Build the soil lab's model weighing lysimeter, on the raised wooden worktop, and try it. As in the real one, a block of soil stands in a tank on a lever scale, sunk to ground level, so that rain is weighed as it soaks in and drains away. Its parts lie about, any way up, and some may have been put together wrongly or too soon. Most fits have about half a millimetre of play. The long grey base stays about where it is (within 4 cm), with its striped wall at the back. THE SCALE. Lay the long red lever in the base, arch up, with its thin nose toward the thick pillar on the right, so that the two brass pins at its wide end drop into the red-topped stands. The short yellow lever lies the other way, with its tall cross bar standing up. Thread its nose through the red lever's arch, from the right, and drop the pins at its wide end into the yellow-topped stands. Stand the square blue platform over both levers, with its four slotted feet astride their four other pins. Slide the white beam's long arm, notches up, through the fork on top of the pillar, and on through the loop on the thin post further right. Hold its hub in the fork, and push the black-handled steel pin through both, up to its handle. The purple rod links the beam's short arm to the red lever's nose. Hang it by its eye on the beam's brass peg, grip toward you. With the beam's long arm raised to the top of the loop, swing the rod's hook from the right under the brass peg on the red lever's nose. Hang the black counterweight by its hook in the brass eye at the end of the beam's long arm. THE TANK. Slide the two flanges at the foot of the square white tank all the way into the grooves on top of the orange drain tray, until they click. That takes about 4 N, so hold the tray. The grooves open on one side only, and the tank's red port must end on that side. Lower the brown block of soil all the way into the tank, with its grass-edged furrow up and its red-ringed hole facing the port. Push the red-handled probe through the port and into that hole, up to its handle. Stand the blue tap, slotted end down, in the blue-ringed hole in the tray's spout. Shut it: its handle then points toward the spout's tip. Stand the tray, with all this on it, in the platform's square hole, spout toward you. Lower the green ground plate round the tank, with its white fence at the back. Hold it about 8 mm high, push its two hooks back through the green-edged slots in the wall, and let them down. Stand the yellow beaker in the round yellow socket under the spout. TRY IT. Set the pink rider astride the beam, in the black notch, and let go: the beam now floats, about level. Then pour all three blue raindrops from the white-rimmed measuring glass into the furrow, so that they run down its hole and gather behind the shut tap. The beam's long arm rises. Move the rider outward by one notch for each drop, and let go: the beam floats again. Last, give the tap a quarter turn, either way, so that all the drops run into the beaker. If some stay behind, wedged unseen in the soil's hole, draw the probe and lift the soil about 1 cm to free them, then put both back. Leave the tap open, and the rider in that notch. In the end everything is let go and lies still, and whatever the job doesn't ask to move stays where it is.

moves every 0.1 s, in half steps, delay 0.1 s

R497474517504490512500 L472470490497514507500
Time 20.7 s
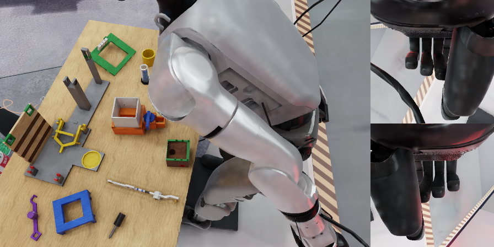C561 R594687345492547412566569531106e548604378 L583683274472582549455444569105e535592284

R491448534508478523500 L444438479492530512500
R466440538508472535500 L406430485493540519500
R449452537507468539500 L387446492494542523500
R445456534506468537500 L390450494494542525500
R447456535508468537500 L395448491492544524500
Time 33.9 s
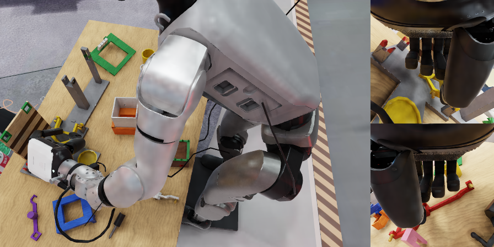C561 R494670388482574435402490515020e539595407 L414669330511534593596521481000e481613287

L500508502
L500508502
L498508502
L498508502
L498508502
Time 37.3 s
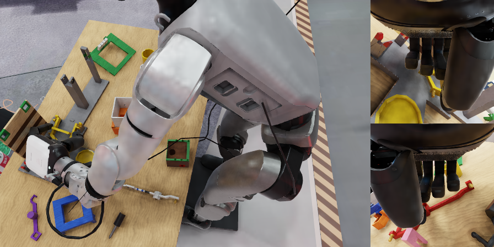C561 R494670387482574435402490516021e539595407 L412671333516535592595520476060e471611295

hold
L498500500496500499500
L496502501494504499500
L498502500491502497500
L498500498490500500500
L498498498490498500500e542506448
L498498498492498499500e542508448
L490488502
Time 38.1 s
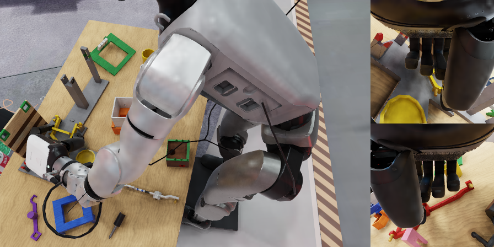C561 R494670387482574435402490516021e539595407 L412671333518540590595518473061e473611292

L494498503
L496496499
L494492499
L496492501
L496494501
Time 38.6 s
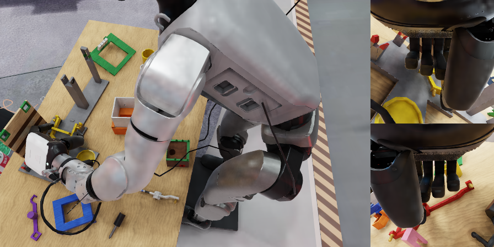C561 R494670387482574435402490516021e539595407 L412671334518540590595517473061e476612290

L496496499
L496498499
hold
hold
hold
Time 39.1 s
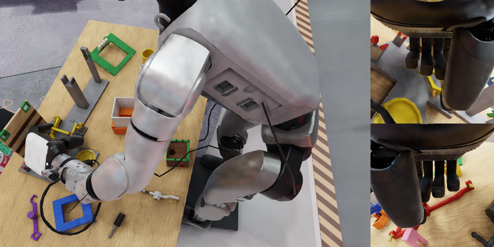C561 R494670387482574435402490516021e539595407 L412671333518540590595517474061e476612289

L498498500500500500473
L500498500500500500473
L500498500500500500486
L498498500500500500486
L498498500500500500486
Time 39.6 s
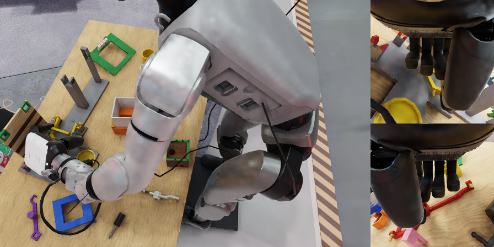C561 R494670387482574435402490516021e539595407 L412671333518540590595517474059e476612289

hold
hold
hold
hold
hold
R500474498 L500486500
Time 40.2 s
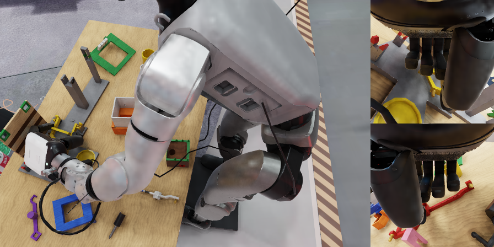C561 R494670387482574435402490516021e539593408 L412671334518540590595516473059e476611288

R499448496498498500490 L502472500
R489426482493488505490 L504466499
R461412472488482514490 L508472499
R462422468486480514490 L511478502
R461424462484480513490 L524478484492500503490
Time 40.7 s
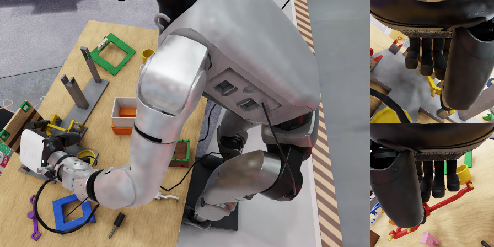C561 R495659383494572431400493501021e538584412 L413664333517540590595518474059e482609281

R457422459482480513490 L539476467487500506490
R457422459482480513490 L540472463485500509490
R448422456478484514490 L540468463484500513490
R440424455476486514490 L545472454482500515490
R436422454476486514490 L550472445478500516490
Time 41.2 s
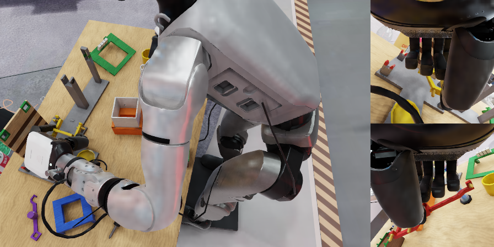C561 R488648375503565424402488486021e532579416 L422660324514550586594519473059e490604272

R452440469482492511490 L531478466484502513490
R446442468482498511490 L529478465484502515490
R438442466478500512490 L537482453480500515490
R426434456476498512490 L552482437474500516490
R442450471481502509490 L530482461482502513490
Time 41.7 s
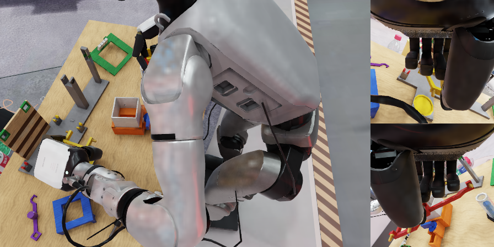C561 R479639368506557418404482480021e526579419 L432655313510561579593522471059e499594265

R444454469481506507490 L528482463484502515490
R433452464479510510490 L538486451480500513490
R421446454477510510490 L556486436474500514490
R446460468483508507490 L534488458482502513490
R448466468483512505490e494526499 L530484461482504515490
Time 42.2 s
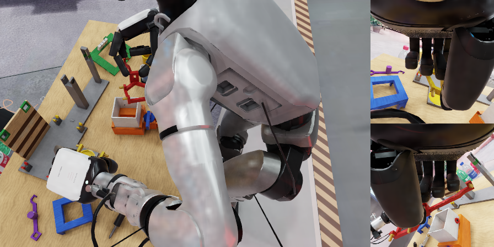C561 R467634361502549413404477484021e520583420 L440650304504570571591526469059e507584261

R441464461483516505490 L542490450478502514490
R425458452481518505490 L562492435474502512490
R454470465486512502490 L539494457480502511490
R453474463488514502490 L519496479489504508490
R444474457488518504490 L511504494494504501490
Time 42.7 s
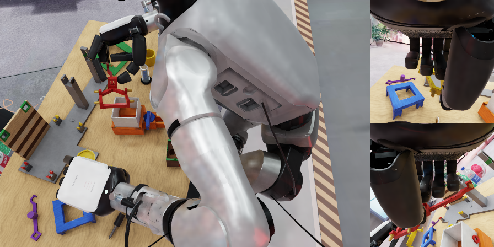C561 R457632354494543410403476495021e519592418 L446646296497577563588532466059e512577261

R426466445487522506490 L513508492493502497490
R453476463490514504490 L514510489493502497490
R457484462496514503490 L514510489493502497490
R446484458499518504490 L513510492
R428480447499526504490 L509508492
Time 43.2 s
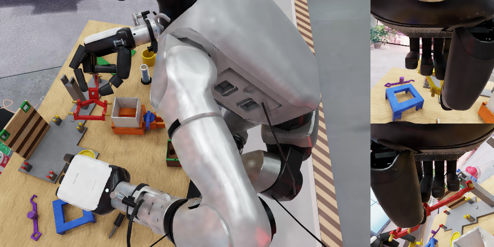C561 R445631344482538409403478511021e517605411 L447646296497579562588531464059e512577261

R454484465501518504490 L505506495
R457496471507518503490 L504504497
R446500468509520503490
R428498459509526503490
R432518471516526497490
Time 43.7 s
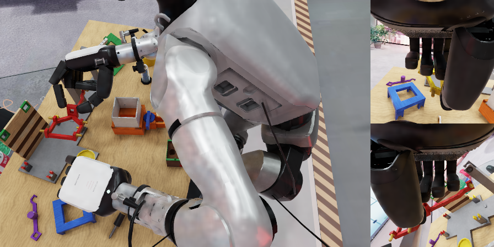C561 R435634333472542414404483523021e509618397 L447647295498579561588530464059e512577261

R434530479520524497490
R436530482520522497490
R435534488522520496490
R436536494522518496490
R437536498522516496490
